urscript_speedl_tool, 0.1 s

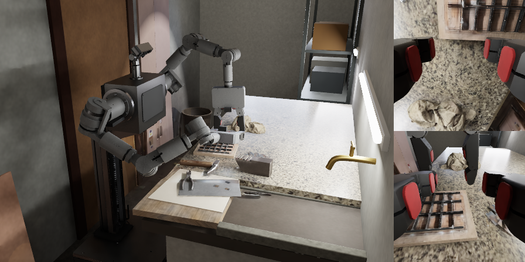R 175 688 1843, 31 28 91, 95 -1 -32, 106. L 185 747 1956, 6 100 -1, -97 6 25, 106. Camera 798, 0 34 94, 100 0 0

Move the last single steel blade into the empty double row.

speedl(in_tool([0.008, -0.009, -0.056, 0.00, 0.00, 0.00]), a=5) # right
rq_move(1) # right
speedl(in_tool([-0.002, 0.011, 0.002, 0.00, 0.00, 0.00]), a=5) # left
rq_move(1) # left
